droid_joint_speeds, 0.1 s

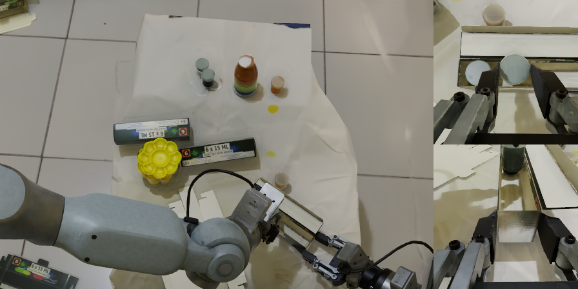R joints -10 16 -69 96 59 29 -19, 433 -180 -26, 52 79 -33, 83 -55 -1, 36. L joints -35 -73 87 -107 -128 8 -50, 477 -109 24, 49 -33 -81, -55 -83 0, 30. Camera 125 -22 1113, 41 3 -91, 7 -100 0

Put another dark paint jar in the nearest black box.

[0.00, 0.00, 0.00, 0.00, 0.00, 0.00, 0.00, 0.65, 0.05, -0.01, 0.04, 0.04, 0.05, -0.03, 0.03, 0.84]
